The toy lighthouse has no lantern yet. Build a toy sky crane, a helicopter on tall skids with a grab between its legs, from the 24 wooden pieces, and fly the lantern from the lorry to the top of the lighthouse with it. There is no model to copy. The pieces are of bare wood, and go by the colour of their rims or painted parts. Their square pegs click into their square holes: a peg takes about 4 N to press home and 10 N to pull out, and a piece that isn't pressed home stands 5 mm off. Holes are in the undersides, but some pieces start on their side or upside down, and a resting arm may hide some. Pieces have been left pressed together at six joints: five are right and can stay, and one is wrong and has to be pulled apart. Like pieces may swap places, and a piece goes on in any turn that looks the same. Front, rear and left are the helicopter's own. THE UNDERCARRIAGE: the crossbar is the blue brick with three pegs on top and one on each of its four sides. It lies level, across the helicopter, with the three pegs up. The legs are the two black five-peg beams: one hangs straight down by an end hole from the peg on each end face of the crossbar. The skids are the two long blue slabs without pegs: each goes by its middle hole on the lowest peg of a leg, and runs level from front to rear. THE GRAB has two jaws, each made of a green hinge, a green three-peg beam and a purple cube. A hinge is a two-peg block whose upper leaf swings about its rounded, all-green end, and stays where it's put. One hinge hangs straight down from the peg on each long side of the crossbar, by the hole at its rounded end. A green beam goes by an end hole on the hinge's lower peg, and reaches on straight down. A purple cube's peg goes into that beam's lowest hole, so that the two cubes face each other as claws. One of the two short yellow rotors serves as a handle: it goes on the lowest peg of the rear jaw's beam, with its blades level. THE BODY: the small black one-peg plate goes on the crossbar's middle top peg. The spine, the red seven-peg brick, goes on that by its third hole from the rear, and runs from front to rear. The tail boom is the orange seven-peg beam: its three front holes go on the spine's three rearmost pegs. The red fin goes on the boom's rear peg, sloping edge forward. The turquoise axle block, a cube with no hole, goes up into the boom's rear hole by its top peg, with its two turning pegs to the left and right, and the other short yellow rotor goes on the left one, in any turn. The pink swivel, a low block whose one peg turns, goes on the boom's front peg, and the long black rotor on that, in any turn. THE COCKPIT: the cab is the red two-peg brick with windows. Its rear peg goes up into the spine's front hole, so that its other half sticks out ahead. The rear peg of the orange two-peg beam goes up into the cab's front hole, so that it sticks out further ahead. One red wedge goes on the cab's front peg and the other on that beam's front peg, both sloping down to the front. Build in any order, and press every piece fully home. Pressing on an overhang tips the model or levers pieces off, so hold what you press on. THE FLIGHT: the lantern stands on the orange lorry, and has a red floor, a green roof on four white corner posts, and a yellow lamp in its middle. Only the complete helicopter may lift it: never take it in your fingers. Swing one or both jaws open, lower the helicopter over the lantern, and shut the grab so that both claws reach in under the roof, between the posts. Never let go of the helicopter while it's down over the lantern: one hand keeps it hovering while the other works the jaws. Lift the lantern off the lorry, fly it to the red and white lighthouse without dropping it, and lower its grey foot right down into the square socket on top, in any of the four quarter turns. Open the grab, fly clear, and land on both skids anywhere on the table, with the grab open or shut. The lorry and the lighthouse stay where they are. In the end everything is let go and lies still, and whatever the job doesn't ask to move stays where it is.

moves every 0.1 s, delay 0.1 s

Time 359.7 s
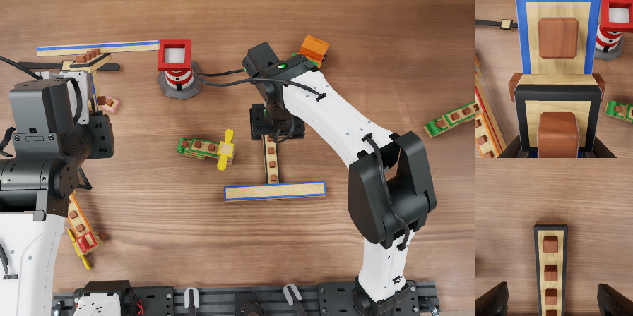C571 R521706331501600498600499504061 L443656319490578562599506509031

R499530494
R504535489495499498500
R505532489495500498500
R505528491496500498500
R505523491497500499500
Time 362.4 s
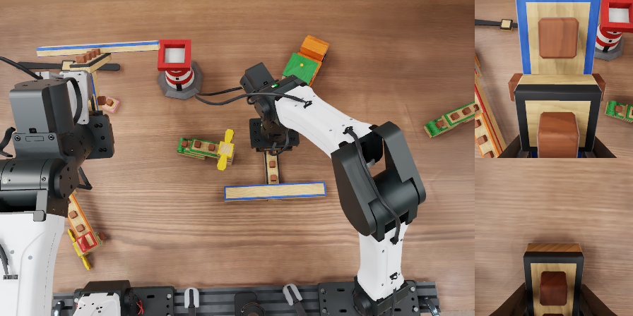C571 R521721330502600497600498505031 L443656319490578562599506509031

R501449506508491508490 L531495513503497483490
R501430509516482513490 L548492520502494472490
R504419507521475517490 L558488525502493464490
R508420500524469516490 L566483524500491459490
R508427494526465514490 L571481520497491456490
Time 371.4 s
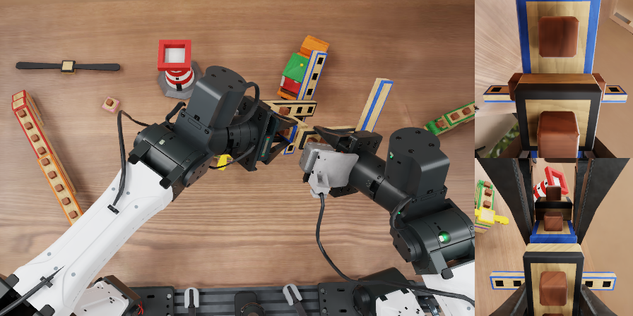C571 R533657310446548569524431568031 L525653316580555525526431568031

R500502501 L521475466498516490490
R499503502 L520477467498516490490
R499504501 L517480470497515491490
R499504501 L516482472497515491490
R499503501 L516482472497515491490
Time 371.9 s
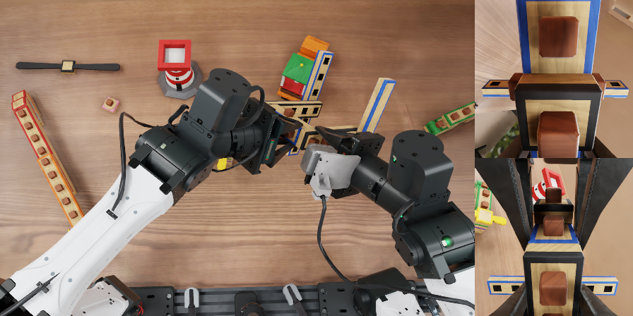C571 R533656310446547570525430567031 L526651315580554525526430567031

R499503501 L509491484498508495490
R499502501 L502501496498502499490
R499501501 L497507504498499501490
R499499500500500501490 L492512511499495503490
L492512510499496503490
L492512510499496503490
L493512509499496503490
L494512508499497503490
L494512508499497503490
L494512508499497503490
L494511508499497503490
L495511507499497503490
L495511506498497503490
L496510505499498503490
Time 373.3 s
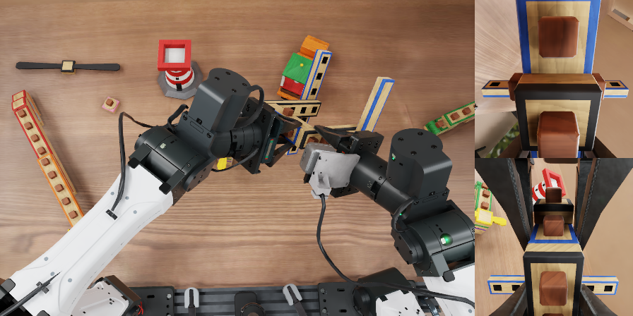C571 R533656310445547569525430567031 L526652315580554526526430567031

L497510505499498502490
L497510505499498502490
L497509504499498502490
L497509504499498502490
L497508504499498502490
L497508504499498502490
L497508503499498502490
L497507503499498502490
L497507503500498502490
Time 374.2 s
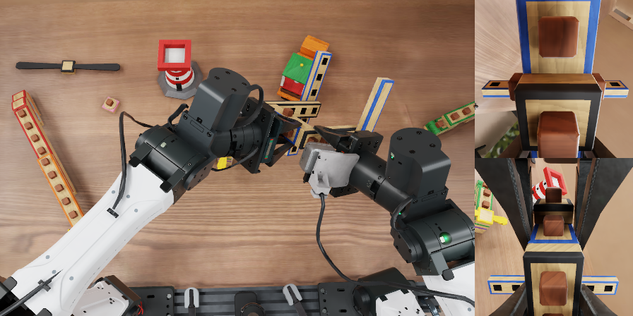C571 R533656310446548569525431568031 L526652315580554525526431568031

L497506504500498502490
L497506503500498503490
L497506503500498503490
L497506504500498503490
R499499500500499500519 L497506504500498503490
R499499500500499500519 L497506504500498503490
R499499500500499500516 L497505503500498502490
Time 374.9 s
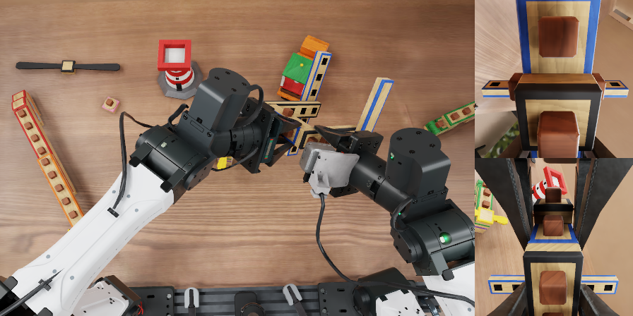C571 R533656310446548569526431567040 L525654317578557527526432569031

R499502501 L505491494501503498490
R499503502 L511478488502507493490
R499503502 L511477488502507493490
R505498495 L494471497510505495490
R512493489 L477465507518503497490
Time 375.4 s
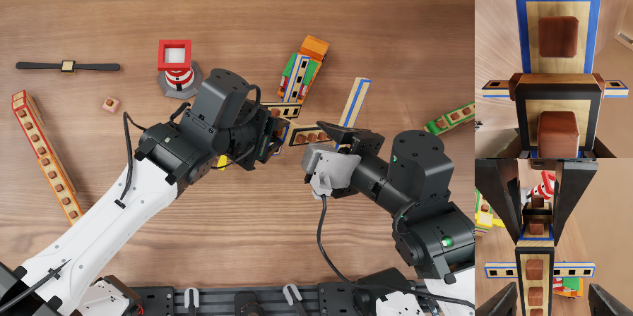C571 R533655310445547569526431567048 L522660319574561529527435571031

R517488482499500499500 L457465515527499503490
R517480477 L441474523531496509490
R507481488498497502500 L431487522532494516490
R497486501493495503500 L427495522532492521490
R478502522484494504500 L424497517532491526490
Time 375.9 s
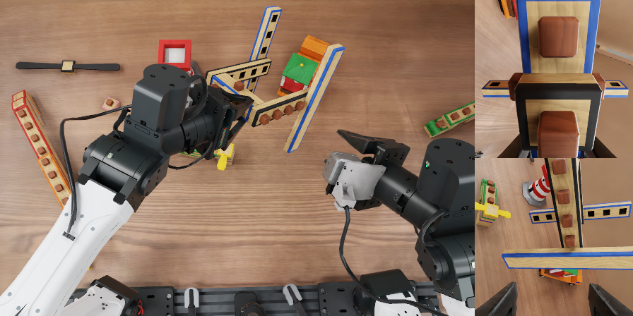C571 R539650304446549569527433569048 L503647324569552551529416547031

R464518537477495504500 L423496513532491529490
R453532542473497503513 L422496507530490532490
R449536542474500502513 L421497503528489535490
R449540536477503500506 L422500498524488538490
R448541532479504499500 L423501494522487540490
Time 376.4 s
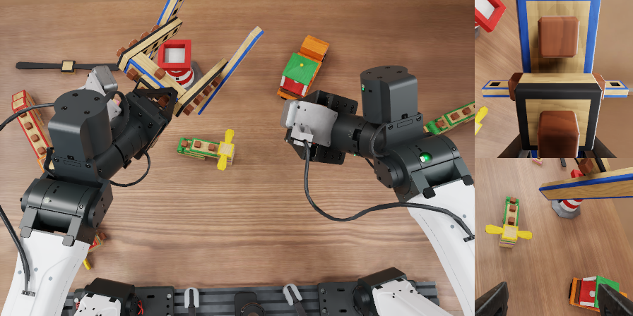C571 R522659319440566545521459589061 L472643325542546578554418520031

R449547524479505497500 L426503488518486542490
R448551521480505496500 L427504484515485544490
R449555514482505495500 L430505481510484544490
R450557510484505494500 L431508478506483545490
R453559503485505493500 L436509475502483544490
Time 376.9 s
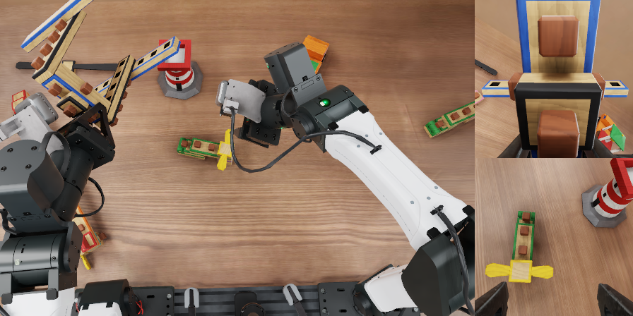C571 R499680328444579526520483596061 L445642317503538593585450518031

R454559500486505492500 L439510471499483543490
R461555497488505492500 L448509472497484539490
R466550495491504493500 L455508473495484535490
R481532497495504495500 L471507484495490523490
R491516499497503497500 L482507493496493513490
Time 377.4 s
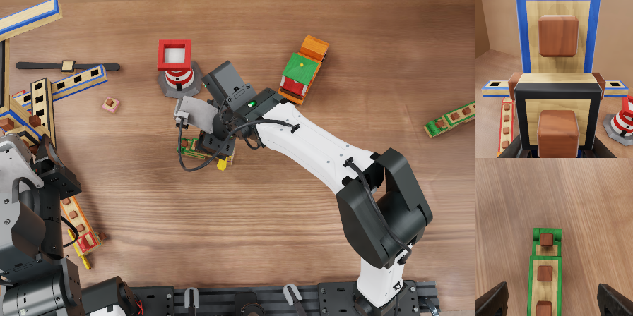C571 R482702327452587512521498598061 L427644305467528590593494536031

R497504502500503498500 L490508499497496506490
R498502502 L493507500498497503490
R500505500 L493505501499497501490
R499505499 L494504501499497500490
R499505499 L494505500499497500490
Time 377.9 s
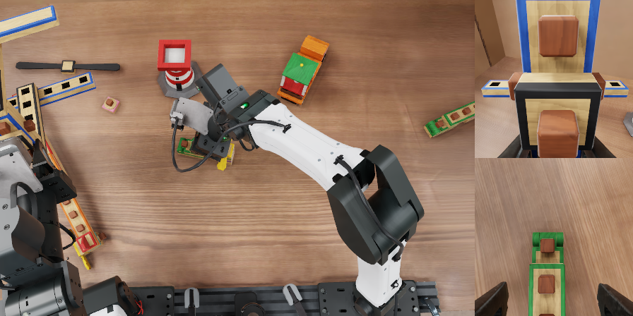C571 R480703327453587513524498597061 L424645304463527589592502538031

R499505499 L495504500
R500504500 L497504501
L499501501
hold
hold
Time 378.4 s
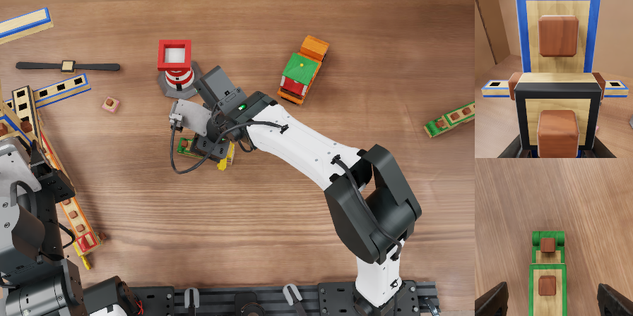C571 R480704327454588513524498597061 L423646304460528588591503541031

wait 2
R498510498499499500500
R496521496
R494527495
R495531492497499497500
R498531491496499496500
